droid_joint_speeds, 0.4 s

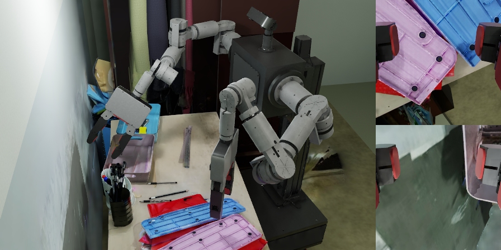R joints 3 107 0 -41 -118 -74 2, 723 -112 127, 58 -1 -82, -70 50 -50, 106. L joints -157 -60 128 -108 -79 132 -23, 383 431 172, 0 -1 -100, -69 -72 1, 106. Camera 874 1408 1261, -29 -77 -56, -94 35 0

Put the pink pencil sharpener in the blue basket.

[-0.12, 0.12, -0.03, 0.24, -0.05, 0.13, -0.07, 0.00, 0.00, 0.00, 0.00, 0.00, 0.00, 0.00, 0.00, 0.00]
